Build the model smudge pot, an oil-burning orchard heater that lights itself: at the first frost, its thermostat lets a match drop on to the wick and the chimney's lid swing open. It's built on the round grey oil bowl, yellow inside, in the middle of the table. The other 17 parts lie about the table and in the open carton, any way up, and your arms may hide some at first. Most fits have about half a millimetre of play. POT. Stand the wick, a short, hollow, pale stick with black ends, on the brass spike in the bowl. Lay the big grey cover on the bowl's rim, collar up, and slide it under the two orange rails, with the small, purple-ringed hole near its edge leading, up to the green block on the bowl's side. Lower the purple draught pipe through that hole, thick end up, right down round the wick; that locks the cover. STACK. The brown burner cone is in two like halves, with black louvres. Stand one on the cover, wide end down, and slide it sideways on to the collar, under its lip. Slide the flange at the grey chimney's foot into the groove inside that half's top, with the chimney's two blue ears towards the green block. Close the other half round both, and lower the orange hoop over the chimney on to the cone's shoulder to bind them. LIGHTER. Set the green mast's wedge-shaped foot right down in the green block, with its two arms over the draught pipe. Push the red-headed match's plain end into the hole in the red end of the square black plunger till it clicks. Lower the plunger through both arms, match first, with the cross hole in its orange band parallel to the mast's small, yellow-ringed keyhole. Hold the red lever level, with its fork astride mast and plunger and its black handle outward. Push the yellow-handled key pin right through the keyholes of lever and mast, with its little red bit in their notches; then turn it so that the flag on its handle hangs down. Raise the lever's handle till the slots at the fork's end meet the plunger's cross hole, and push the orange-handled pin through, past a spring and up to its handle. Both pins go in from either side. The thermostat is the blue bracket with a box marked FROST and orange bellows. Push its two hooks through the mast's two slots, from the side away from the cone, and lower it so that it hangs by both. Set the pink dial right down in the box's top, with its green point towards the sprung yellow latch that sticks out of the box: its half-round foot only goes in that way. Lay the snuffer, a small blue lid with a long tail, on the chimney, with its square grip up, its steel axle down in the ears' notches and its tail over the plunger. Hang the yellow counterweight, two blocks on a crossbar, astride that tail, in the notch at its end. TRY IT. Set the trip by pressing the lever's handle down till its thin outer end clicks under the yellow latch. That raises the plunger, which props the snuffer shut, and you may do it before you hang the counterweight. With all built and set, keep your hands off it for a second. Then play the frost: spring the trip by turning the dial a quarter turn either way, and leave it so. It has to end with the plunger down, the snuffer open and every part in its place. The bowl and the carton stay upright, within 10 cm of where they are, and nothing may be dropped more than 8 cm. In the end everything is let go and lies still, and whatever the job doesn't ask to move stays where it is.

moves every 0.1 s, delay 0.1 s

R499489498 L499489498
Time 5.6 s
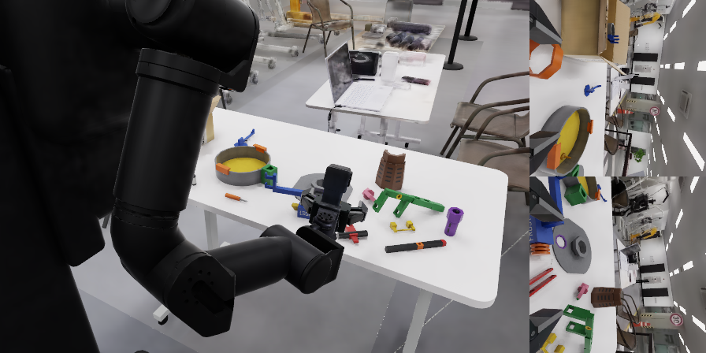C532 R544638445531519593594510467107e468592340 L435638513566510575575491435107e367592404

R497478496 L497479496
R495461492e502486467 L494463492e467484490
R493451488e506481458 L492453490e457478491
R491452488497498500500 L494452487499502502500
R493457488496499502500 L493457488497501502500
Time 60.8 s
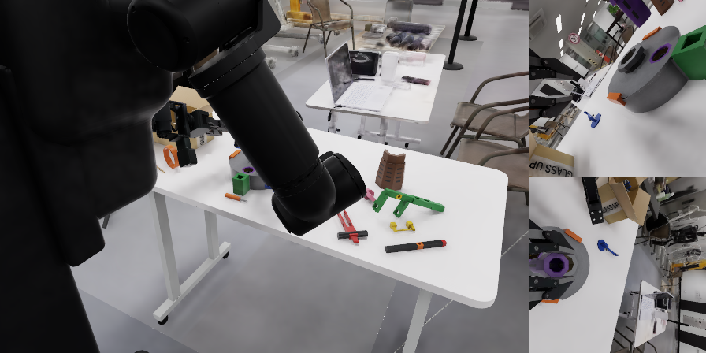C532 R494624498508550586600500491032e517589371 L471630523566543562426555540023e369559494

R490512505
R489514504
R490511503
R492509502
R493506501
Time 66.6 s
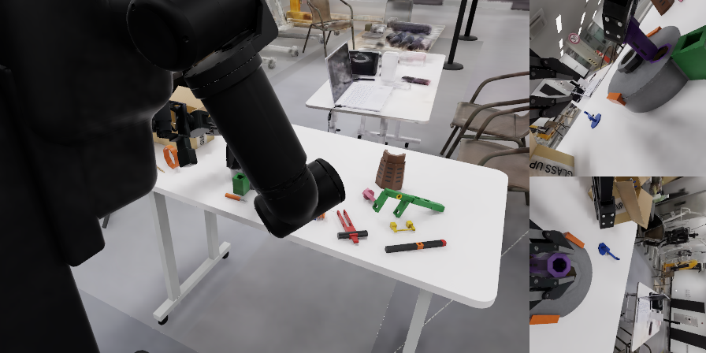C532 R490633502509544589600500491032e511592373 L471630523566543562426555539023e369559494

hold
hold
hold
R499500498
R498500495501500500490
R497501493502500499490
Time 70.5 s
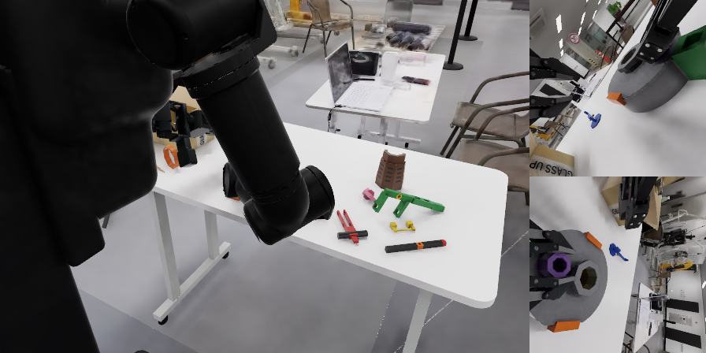C532 R489646498509541591600499491039e507593370 L471630523566543562426555539023e369559494

hold
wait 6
R500497495
R499495490
R500491481
R499486476
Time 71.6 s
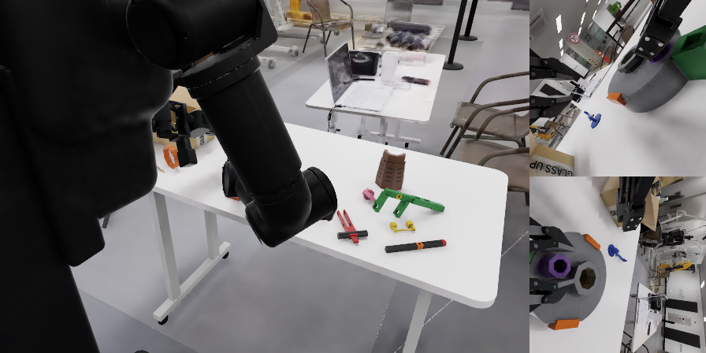C532 R488642494508540591600499491039e510592367 L471630523566543562426555539023e369559494

R499473481
R500464488
R503453496500501500538
R504450498500501500538
R513454501501501499527
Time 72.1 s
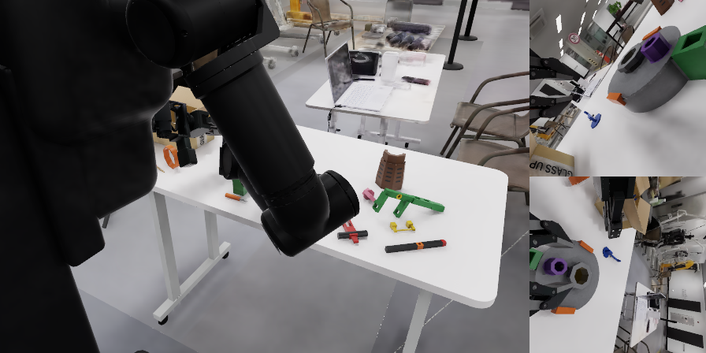C532 R488622489509542590600500491072e515590361 L471630523566543562426555539023e369559494

R523463500501502499509e509495496
R534479499500504499500e507495493
R537491498499505500500
R536499497498505500500
R536499497499505500500
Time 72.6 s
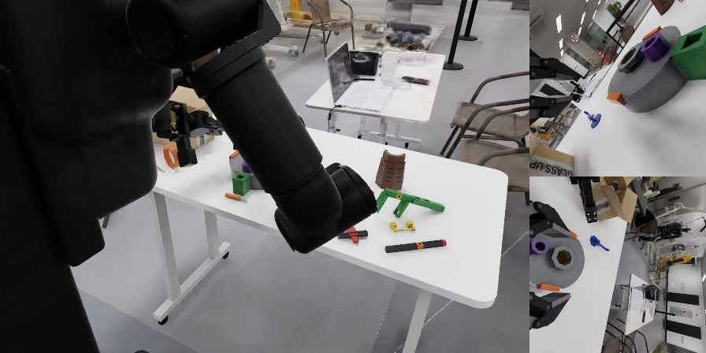C532 R502614489514542590599500485076e520587359 L471630523566543562426555539023e369559494

R538501497499505499500
R540503496499505499500
R539502497499505500500
R540502497499505500500
R540501497499505500500
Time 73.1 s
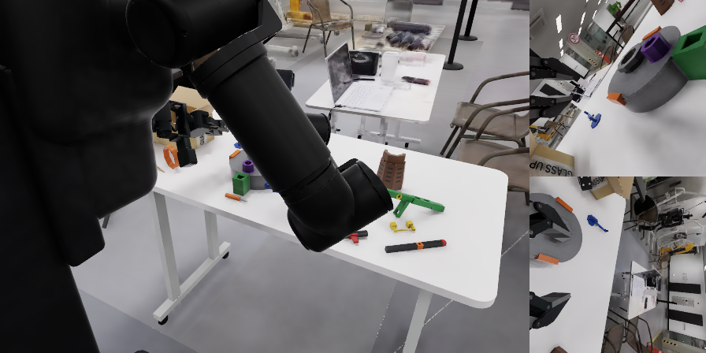C532 R519614488520543588598500478076e524584356 L471630523566543562426555539023e369559494

R541501497498505499500
R541500497499505499500
R540500497499505499500e503497498
R540501497499505500500e502498499
R540502497499505500500
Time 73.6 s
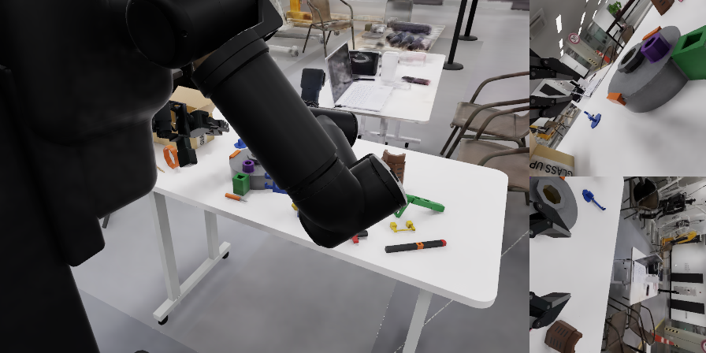C532 R538614487526545585596500470076e527581355 L471630523566543562426555539023e369559494

R539503497498505500500
R540504497499505500500
R540506497499505500500
R538509497499505500500
R537510498499505499500
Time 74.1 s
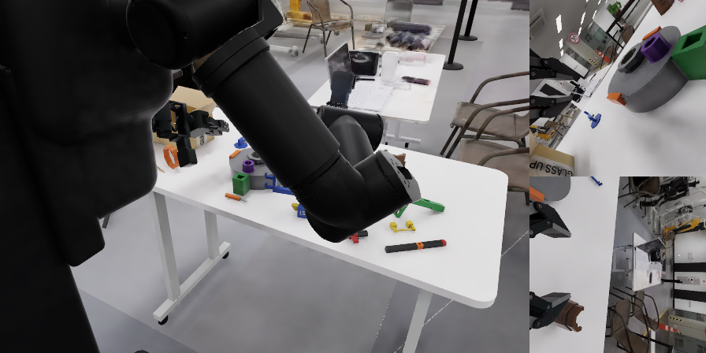C532 R556617486532547582593501463076e529580356 L471630523566543562426555539023e369559494

R538513497499505499500
R536513497499505500500
R536514498499505500500
R536514499499504500500
R534513498499504500500
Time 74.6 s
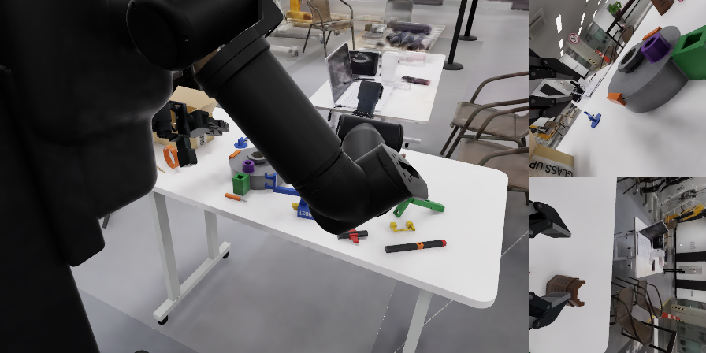C532 R573624484538548579590500457076e530579360 L471630523566543562426555539023e369559494

R522507499499503500500
R517507501500503500500
R517508503e496504511
R517509502499502500500
R515506502
